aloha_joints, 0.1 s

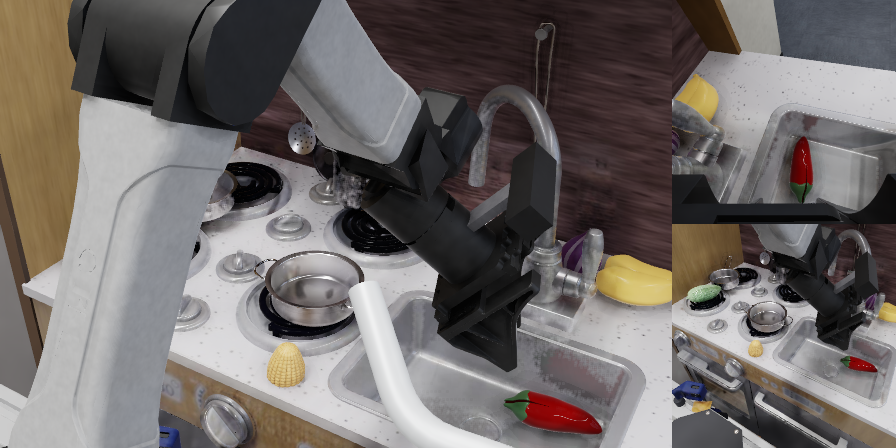R joints -3 117 69 -16 43 62, 425 -108 86, 29 -70 -66, -95 -30 -10, 50. Camera -161 -281 584, 72 44 -53, 52 -86 0
[-0.048, 2.047, 1.211, -0.281, 0.750, 1.076, 0.67]

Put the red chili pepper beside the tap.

[-0.064, 2.060, 1.173, -0.236, 0.783, 1.058, 0.68]
